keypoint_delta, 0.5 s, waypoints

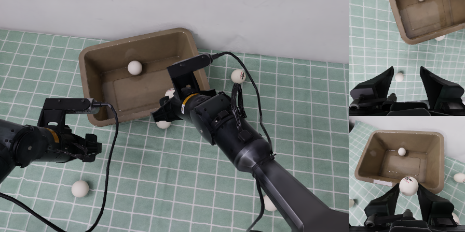R -3 620 293, -29 82 49, 91 7 42, 39. L -205 619 181, 14 96 24, 99 -13 -6, 63. Camera 753, -1 93 38, 100 1 0

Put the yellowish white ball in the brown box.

R479503526492482520483483518 L483524442489512470481500491
